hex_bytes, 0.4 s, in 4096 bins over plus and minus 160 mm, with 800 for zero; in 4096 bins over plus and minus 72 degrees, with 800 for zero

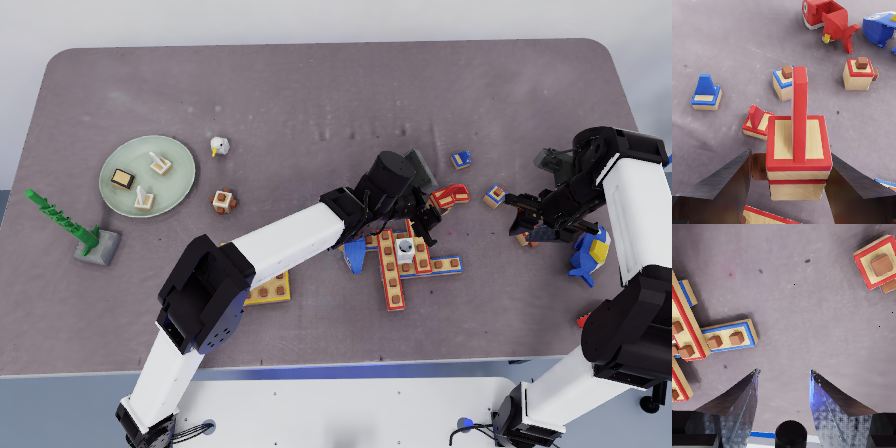R 331 738 309, -29 96 -4, 94 28 -20, 31. L 192 756 382, 77 55 33, 39 0 -92, 42. Camera 866, 1 91 41, 100 -1 0

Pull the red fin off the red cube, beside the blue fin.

851A5B69F7DB80AC7DA758C9C6AB4F78E80D84DFFF
